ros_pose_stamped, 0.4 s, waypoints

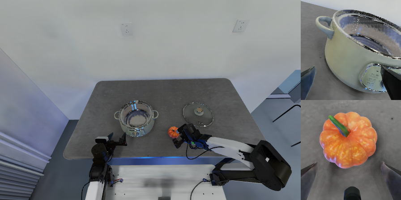R 245 -127 36, 48 35 -81, 58 -82 -1, 87. L 230 261 121, 93 -24 -29, -16 -94 29, 87. Camera -124 41 838, 66 2 -75, -1 -100 -3
right_pose: {position: {x: 0.2450, y: -0.1272, z: 0.0363}, orientation: {x: -0.906, y: -0.286, z: -0.297, w: 0.097}}
right_gripper: {position: 0.0870}
left_pose: {position: {x: 0.2303, y: 0.2615, z: 0.1214}, orientation: {x: 0.802, y: 0.021, z: 0.574, w: 0.165}}
left_gripper: {position: 0.0872}

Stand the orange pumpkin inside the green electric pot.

right_pose: {position: {x: 0.2765, y: -0.1040, z: 0.0280}, orientation: {x: -0.902, y: -0.287, z: -0.306, w: 0.100}}
right_gripper: {position: 0.0872}
